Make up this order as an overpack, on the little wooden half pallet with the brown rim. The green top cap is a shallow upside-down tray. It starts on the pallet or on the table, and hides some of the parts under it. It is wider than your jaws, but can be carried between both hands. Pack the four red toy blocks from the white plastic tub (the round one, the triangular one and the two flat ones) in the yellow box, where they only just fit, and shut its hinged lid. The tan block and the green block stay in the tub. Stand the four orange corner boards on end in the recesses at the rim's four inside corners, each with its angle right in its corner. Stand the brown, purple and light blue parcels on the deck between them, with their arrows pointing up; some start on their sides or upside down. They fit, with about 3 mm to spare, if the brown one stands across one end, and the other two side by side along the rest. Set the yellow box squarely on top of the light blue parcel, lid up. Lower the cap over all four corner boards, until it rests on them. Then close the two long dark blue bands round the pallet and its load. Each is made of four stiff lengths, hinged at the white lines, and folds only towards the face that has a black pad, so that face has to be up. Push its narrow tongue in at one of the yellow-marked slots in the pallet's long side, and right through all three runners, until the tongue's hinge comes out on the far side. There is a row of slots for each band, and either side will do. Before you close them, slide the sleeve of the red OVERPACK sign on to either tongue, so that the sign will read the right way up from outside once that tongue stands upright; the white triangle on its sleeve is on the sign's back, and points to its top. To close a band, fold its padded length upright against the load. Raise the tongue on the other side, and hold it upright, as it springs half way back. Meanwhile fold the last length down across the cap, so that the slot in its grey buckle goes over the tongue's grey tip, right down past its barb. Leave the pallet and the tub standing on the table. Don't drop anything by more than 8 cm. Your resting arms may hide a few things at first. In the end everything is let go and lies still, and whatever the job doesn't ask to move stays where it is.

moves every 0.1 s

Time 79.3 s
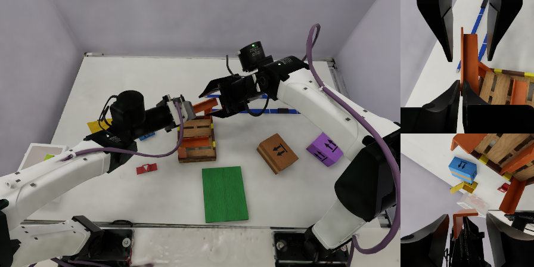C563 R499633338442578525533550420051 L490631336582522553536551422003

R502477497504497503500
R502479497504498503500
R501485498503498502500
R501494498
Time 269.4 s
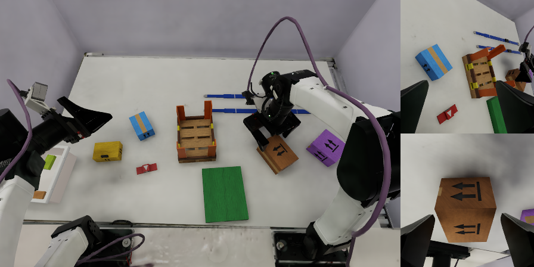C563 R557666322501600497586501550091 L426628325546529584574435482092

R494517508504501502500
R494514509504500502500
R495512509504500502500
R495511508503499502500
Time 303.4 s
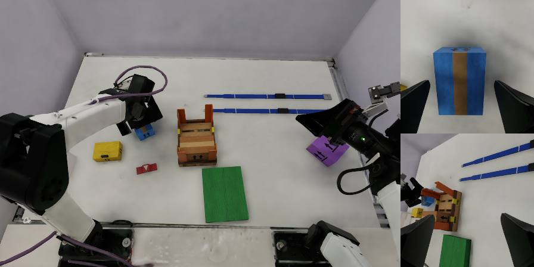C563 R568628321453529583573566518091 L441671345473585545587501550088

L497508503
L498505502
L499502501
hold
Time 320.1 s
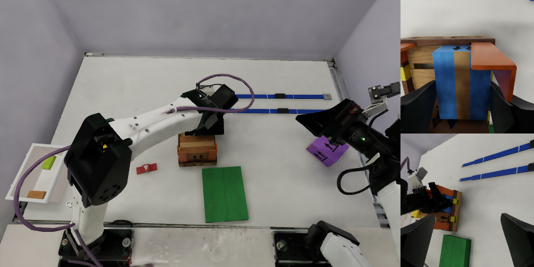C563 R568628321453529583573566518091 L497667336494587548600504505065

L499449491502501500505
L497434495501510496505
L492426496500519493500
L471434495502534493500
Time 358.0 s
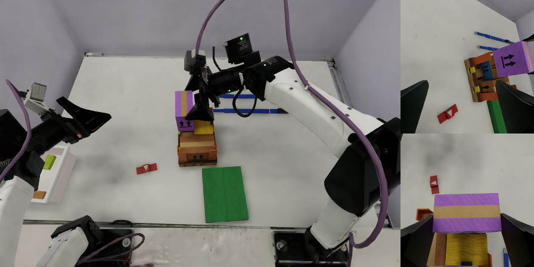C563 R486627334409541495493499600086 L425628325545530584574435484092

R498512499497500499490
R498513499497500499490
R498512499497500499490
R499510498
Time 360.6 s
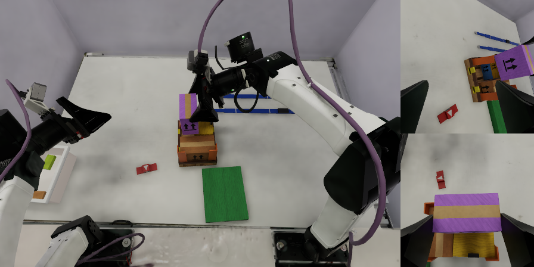C563 R489628333411544491493505600086 L425628325545530584574435484092

R500485505508501505490
R498487504507501504490
R497489503505501503490
R497491502504501502490
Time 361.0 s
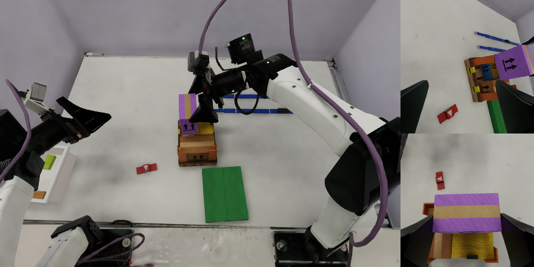C563 R489628333410543491492504600086 L425628325545530584574435484092

R496493501503501502490
R495496502503501502490
R495496502502502502490
R496496501
R498495501
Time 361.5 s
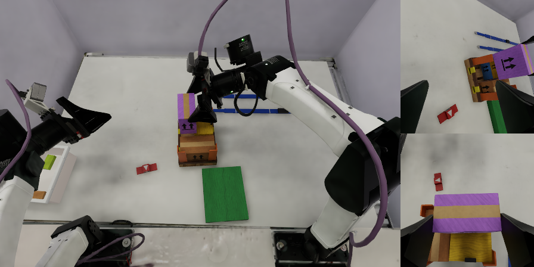C563 R488629333409542492492502600086 L425628325545530584574435484092

R499495500
R499495499
R499495499
R500495499
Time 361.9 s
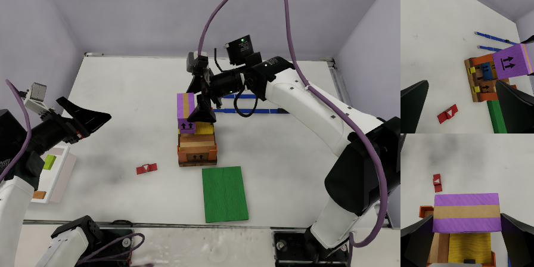C563 R488629334409541493493502600086 L425628325545530584574435484092

R500495499
R501495498
R501496499
R501496499
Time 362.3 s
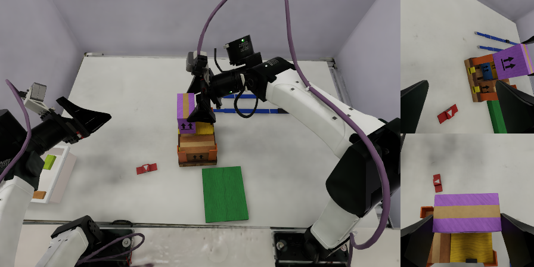C563 R488629333409542494494503600086 L425628325545530584574435484092

R500496499
R500496500
R500496500
R500497500
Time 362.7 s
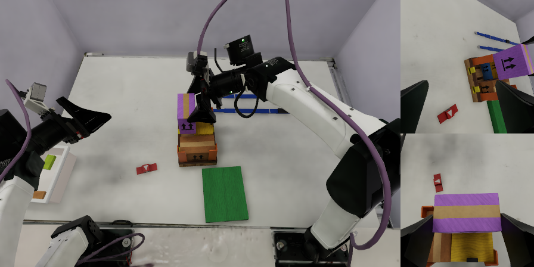C563 R488628333409542494495503600086 L425628325545530584574435484092

R499497500
R499497500
R499497501
R499497501
R499497501
R499497501
R499497501
R499497501
R499497501
R499497501
R499497501
R499492500
R499487500
R499487500
R499488502
R497489504503499502490
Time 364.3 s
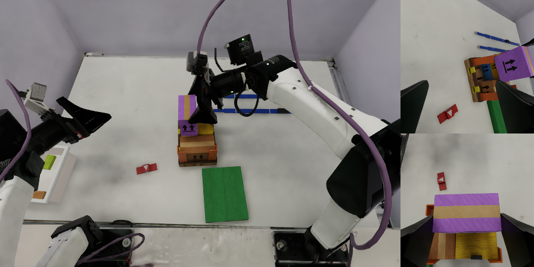C563 R489628331410544492495507600086 L425628325545530584574435484092

R497489505504499502490
R496488506505499503490
R496490507505499503490
R496493506505499503490
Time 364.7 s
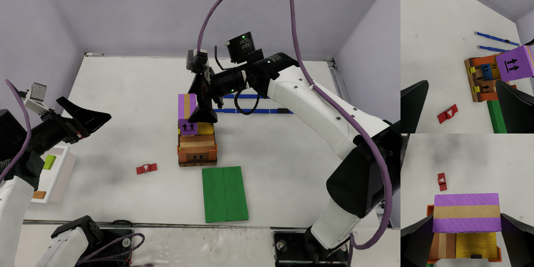C563 R489626332410543493494506600086 L425628325545530584574435484092

R496495505504499503490
R497497504503500502490
R498498503
R498499502
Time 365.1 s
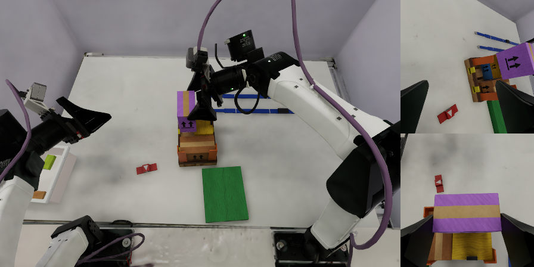C563 R488625333410542494494502600086 L425628325545530584574435484092

hold
hold
hold
R500502499
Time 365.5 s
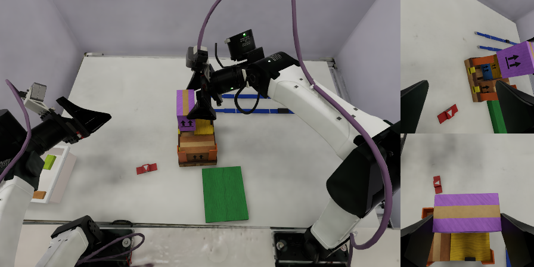C563 R488625333409542494494501600086 L425628325545530584574435484092

R500502498
R500502498
R501502499
R501502499
R501502499
R501502499
R501502499
hold
R501502499
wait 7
R503500500
R506501500
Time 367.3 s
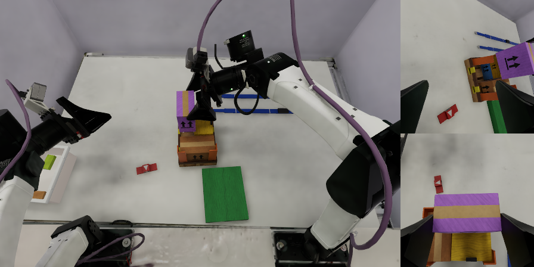C563 R488626333409542494494502600086 L425628325545530584574435484092

R508502499
R510502498501499501490
R509498499
R509494498503499502490
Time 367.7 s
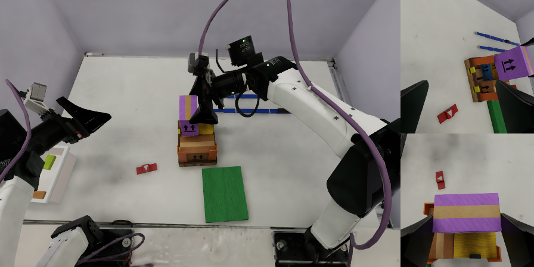C563 R489629332410543493495506600086 L425628325545530584574435484092

R508489496505499502490
R507488495505499503490
R506487496506499504490
R504487499508499505490
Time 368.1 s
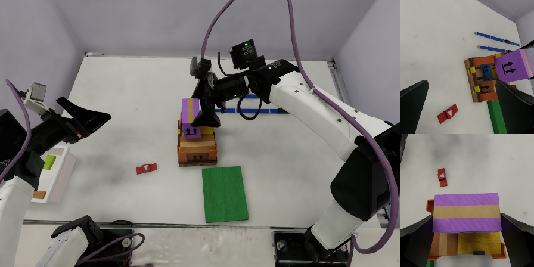C563 R491631330410544493495507600086 L425628325545530584574435484092

R503490501507499504490
R503492501506498504490
R502493501505498503490
R502493501505498503490
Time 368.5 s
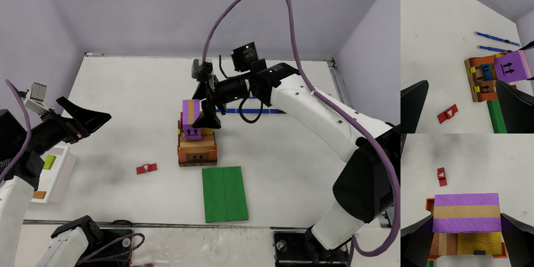C563 R491632330410543493495506600086 L425628325545530584574435484092

R503494500505499503490
R503495499504499502490
R503495500504499502490
R503495500503499501490
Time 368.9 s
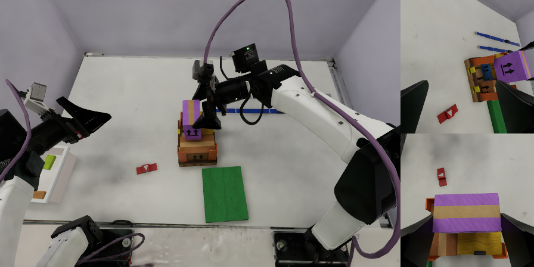C563 R492632330410543493495505600086 L425628325545530584574435484092

R503495500503499501490
R503495500503499501490
R503495500503499501490
R503495500503499501490
R502495500503499501490
R502495500
R502495500
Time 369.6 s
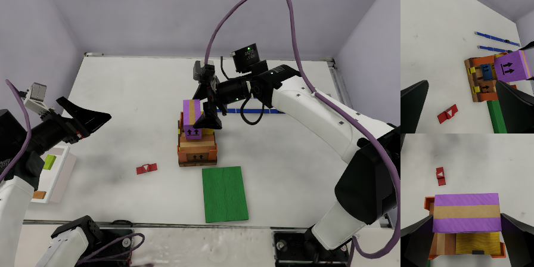C563 R492632330410542493494503600086 L425628325545530584574435484092

R501495499
R500496499
hold
hold
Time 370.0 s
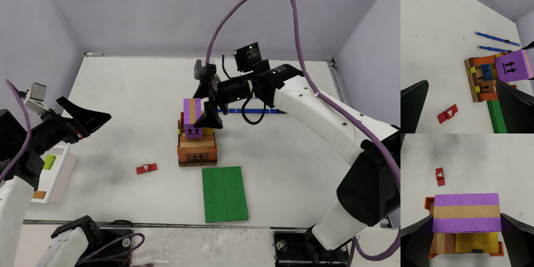C563 R492631330410542494494501600086 L425628325545530584574435484092

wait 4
R496499501
R494498501
R491497502
R489496503
R489496504
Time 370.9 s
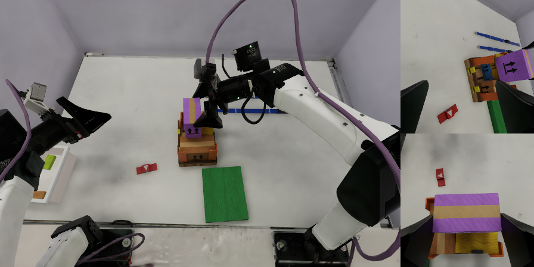C563 R492630330409542494494501600086 L425628325545530584574435484092

R488498505
R487502507
R489505508
R488507508
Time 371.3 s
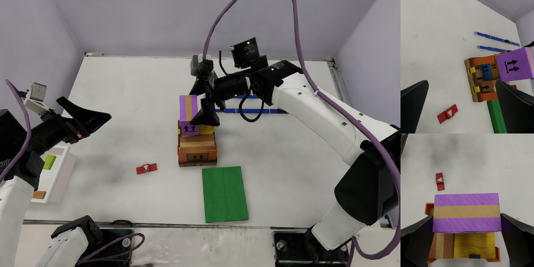C563 R490628331409541493493500600086 L425628325545530584574435484092

R488509508
R489507508
R489508510
R490509511
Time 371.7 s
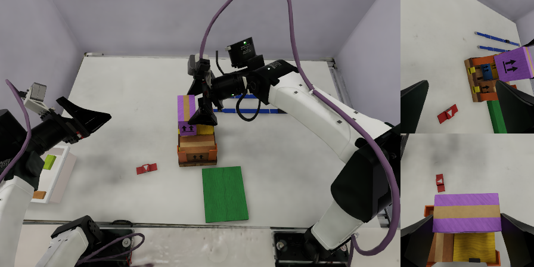C563 R488628331409541493492501600086 L425628325545530584574435484092

R491510511
R492511510
R493510508
R493508508
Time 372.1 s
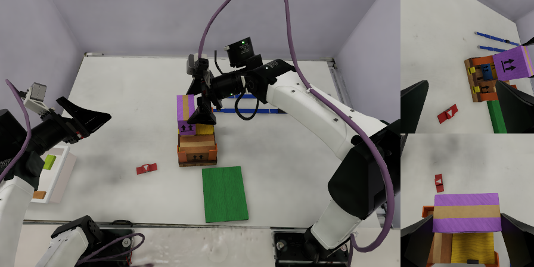C563 R488629332409541492492501600086 L425628325545530584574435484092

R493508508
R493508508
R493508508
R494508507
R497508504
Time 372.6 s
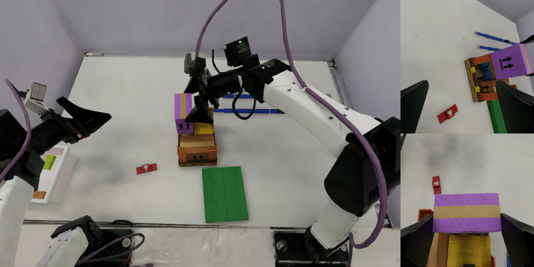C563 R486629333409540493492500600086 L425628325545530584574435484092

R500507502
R502506501498501498490
R503506500498501498490
R503506500
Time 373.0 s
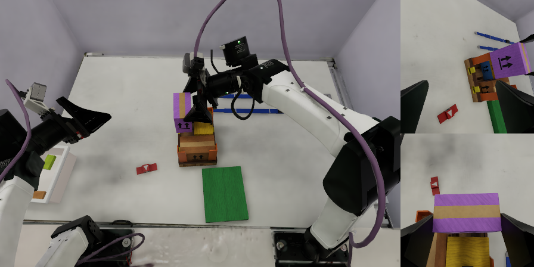C563 R485629334409540494493500600086 L425628325545530584574435484092

R503506499
R503506499
R503506499
R502506499
R502505498
R502505498
R502505498
R502505498
R502505498
R502505498
R501504498
R501504498
R501504498
R501503499
R503499494496500498490
R506496490494500496490
R508488493495501497490
R510481496496503498490
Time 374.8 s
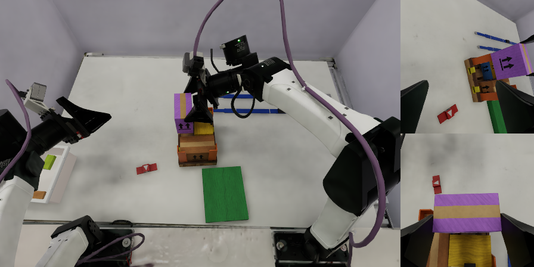C563 R486629333410542493493502600086 L425628325545530584574435484092

R508486499498503499490
R506491501499503500490
R504494502500503501490
R503497503501503501490
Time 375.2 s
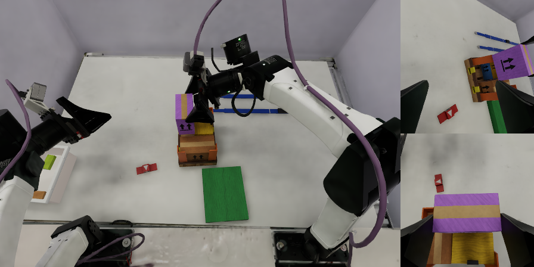C563 R487628333410543493494503600086 L425628325545530584574435484092

R503498503501503502490
R502496504501503502490
R502495505501502502490
R502494505
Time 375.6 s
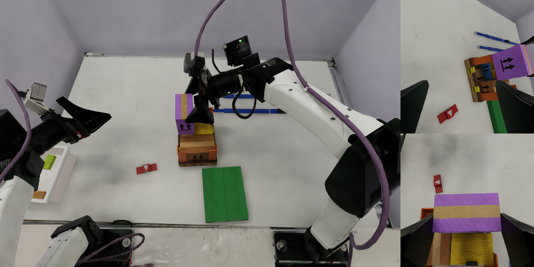C563 R487629333409542493494502600086 L425628325545530584574435484092

R502495505
R502495505
R502494505
R502495505
R502495505
R502495505
R502495504
R501496503
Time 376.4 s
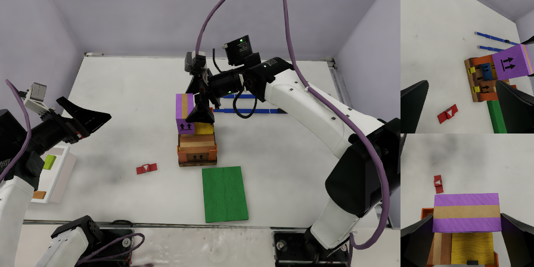C563 R487628333409542494495503600086 L425628325545530584574435484092

R501496503
R500496502
R500497501
R499497501
R499497501
R499497500
R499497501
R499497501
R499497500
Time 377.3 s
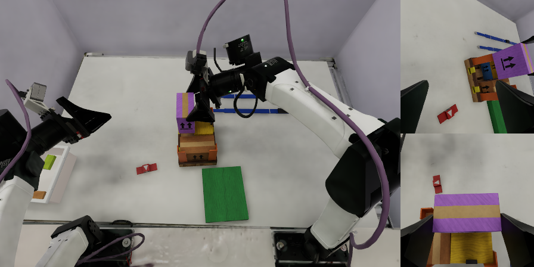C563 R487628334409542494495503600086 L425628325545530584574435484092

R499497500
R500497500
R500497499
R500497499
R500497499
R500497499
R499497499
R500492498
R500487498
R500486499
